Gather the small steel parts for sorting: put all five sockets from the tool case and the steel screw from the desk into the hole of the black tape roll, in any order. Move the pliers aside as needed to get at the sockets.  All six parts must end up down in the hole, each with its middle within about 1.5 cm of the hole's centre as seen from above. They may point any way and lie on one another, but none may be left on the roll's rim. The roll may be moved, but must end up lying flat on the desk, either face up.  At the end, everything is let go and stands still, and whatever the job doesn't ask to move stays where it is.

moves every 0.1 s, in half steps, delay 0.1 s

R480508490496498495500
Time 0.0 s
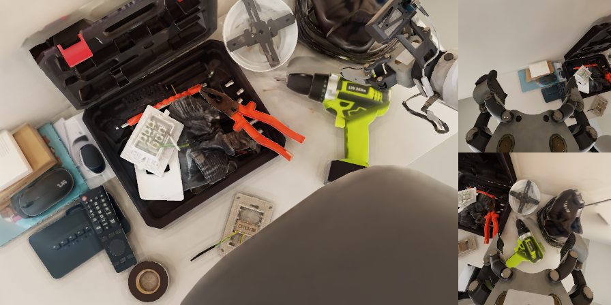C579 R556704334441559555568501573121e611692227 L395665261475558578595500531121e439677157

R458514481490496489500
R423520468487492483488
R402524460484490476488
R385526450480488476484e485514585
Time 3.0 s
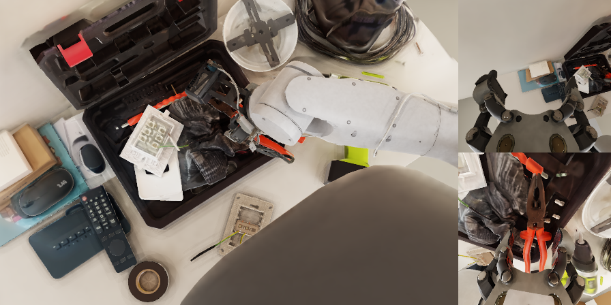C579 R507740312473595518556500583076e601682285 L395665261475558578595500531121e439677157

R504506498499498497460
R503506495499498497460
R503506495498500499460
R503506495498500499460
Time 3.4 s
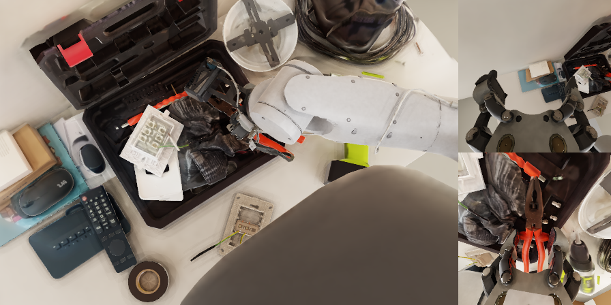C579 R507739313473594519556500583062e601681287 L395665261475558578595500531121e439677157

R503506495
R503506495
R503506495
R503506495
R503484495
R503462495
R514424500500498500490
R527400505501496503490e534446540
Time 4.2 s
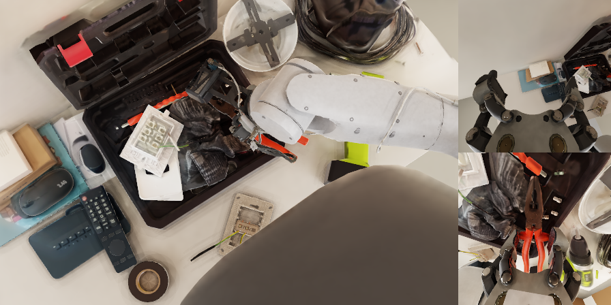C579 R509735311475595517556500583062e604679288 L395665261475558578595500531121e439677157

R568424507501476506490e588424529
R607456510502456504490
R634486508500454500490
R635496507500454500490
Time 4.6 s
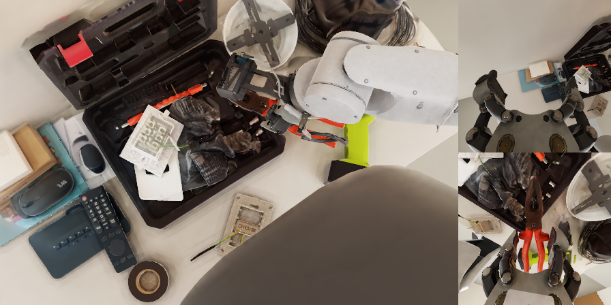C579 R520723310469594510539503592062e617667292 L395665261475558578595500531121e439677157

R639502504499454497490
R639502504499456497490
R641502505499456497490
R642502506499454497490
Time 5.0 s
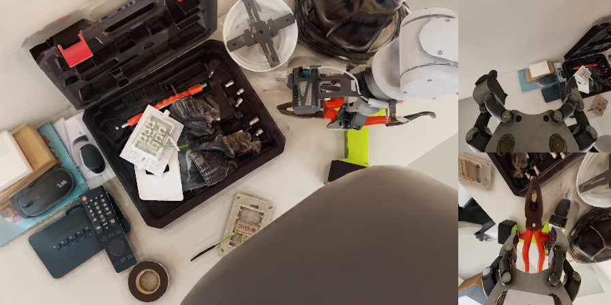C579 R548722309464593494498505600062e639638286 L395665261475558578595500531121e439677157

R643502505498454496490
R641502501498454496490
R637508500497454498490
R634514501497456498490e493452493
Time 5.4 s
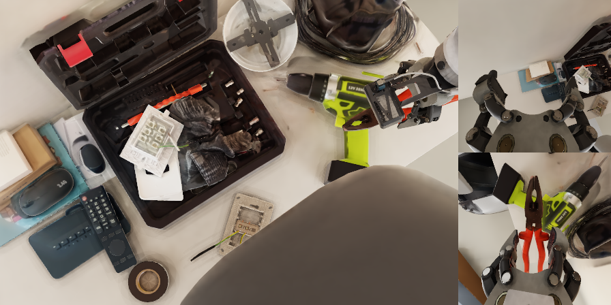C579 R572722309467592482466506594062e643616282 L395665261475558578595500531121e439677157

R604550504498472499490e491494511
R581586499498484496490
R539602491496494500490
R508602491
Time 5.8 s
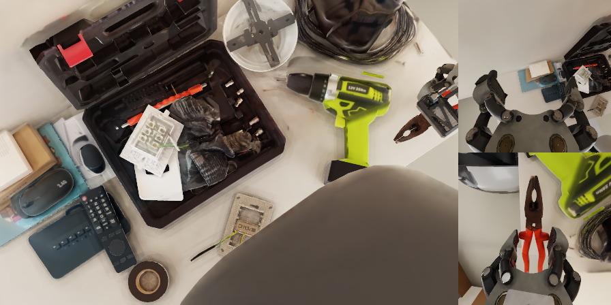C579 R595734310474593474444507582062e642616283 L395665261475558578595500531121e439677157

R493576493
R490554494
R494526499499500502518
R494508499499500502518
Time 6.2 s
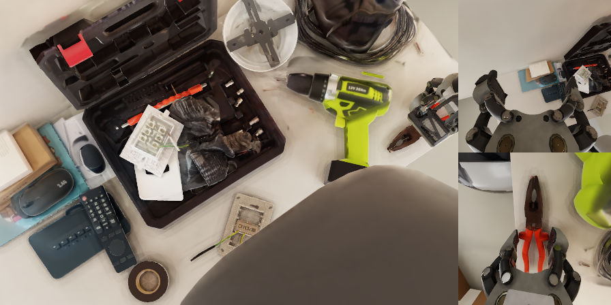C579 R596748309473592473444508582063e642629284 L395665261475558578595500531121e439677157

R497500501502500501514
hold
hold
hold
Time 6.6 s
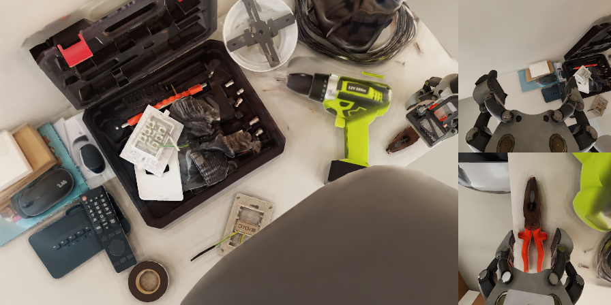C579 R595748309472592473444507582078e642629284 L395665261475558578595500531121e439677157

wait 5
R500476500
R500452500
R502448515501510498500
R501454529501520498500
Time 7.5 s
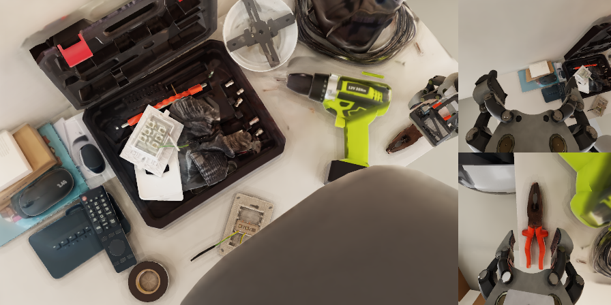C579 R595743309472592473446508583078e642624284 L395665261475558578595500531121e439677157

R503472537502538497492
R502488542502554497492
R503496540502558497489
R503500540503560495493e493480503
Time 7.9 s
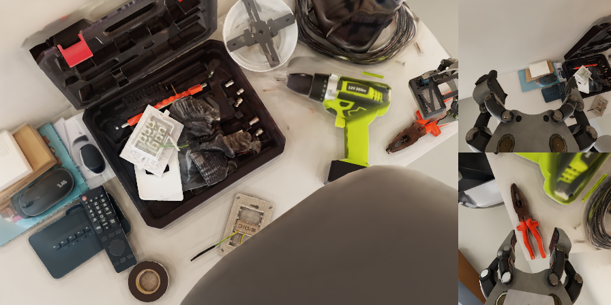C579 R594738316466593484475508597070e642618283 L395665261475558578595500531121e439677157

R503502540503560495490e495482504
R504502535500558496493
R501502536502558497490
R501502536502558497493
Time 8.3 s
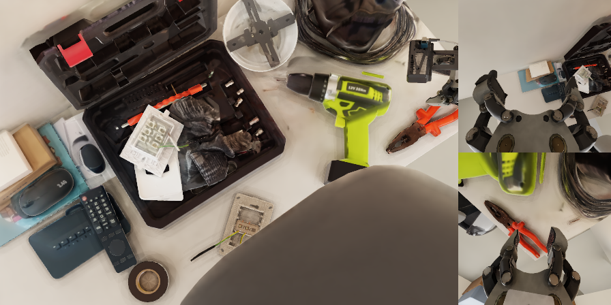C579 R595738324465594500516506598059e641616284 L395665261475558578595500531121e439677157

R500500538502558497490
R498500541502560497493
R493502538501560498490
R490500539503558499493
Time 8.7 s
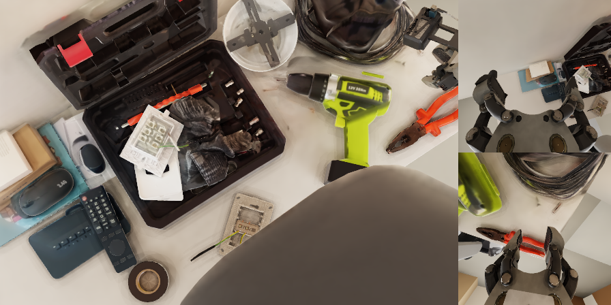C579 R597739334475595517563503577045e642617283 L395665261475558578595500531121e439677157

R489500540504558500490
R489502540503558499493
R486510541502546501489
R486516545503536502492
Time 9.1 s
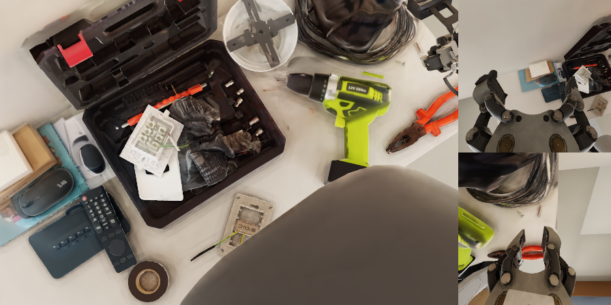C579 R597740342487595527590500543033e642623284 L395665261475558578595500531121e439677157

R491524541502520501489
R488528535501504503493
R491518522
R492504509
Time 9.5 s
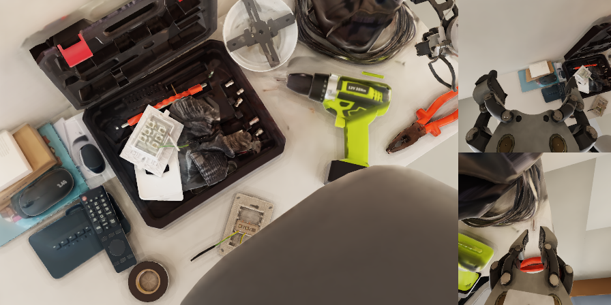C579 R597745348491595529595499532021e642633285 L395665261475558578595500531121e439677157

R494498506
R494496506
R494496506
R495498504
R498498503
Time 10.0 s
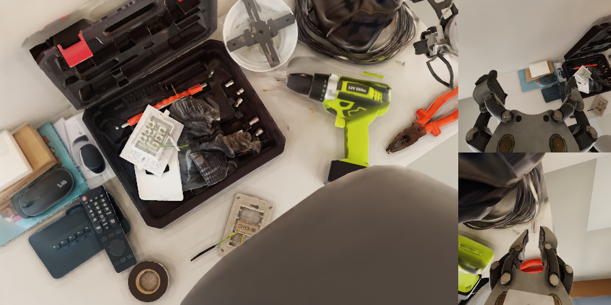C579 R596745349490595529595500532021e641634285 L395665261475558578595500531121e439677157

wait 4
R499512502
R498524503
R497524501
R498520499
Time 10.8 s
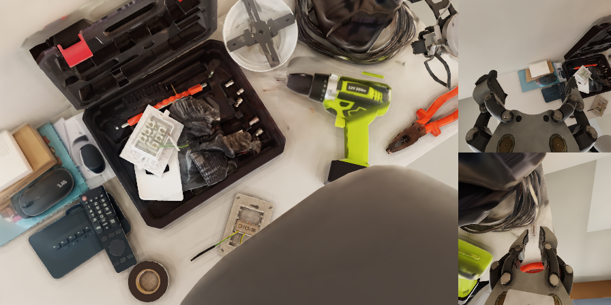C579 R596747350490595530595499532021e641636285 L395665261475558578595500531121e439677157

R499512497500500500479
R500506496500500500479
R500504496500500500492
R501504494
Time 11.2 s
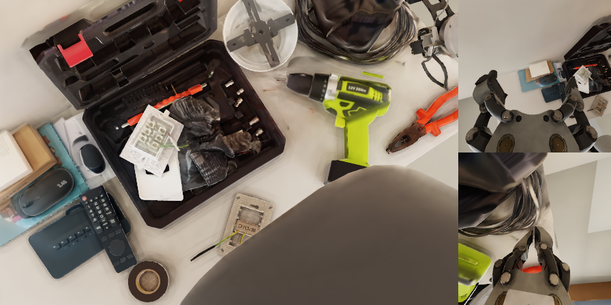C579 R595749351490595531595500532002e641638285 L395665261475558578595500531121e439677157

R503506492
R503506492
R503506492
R503504492
R501504494
R501504494
R501496494
R501488494
R503484488492500497518
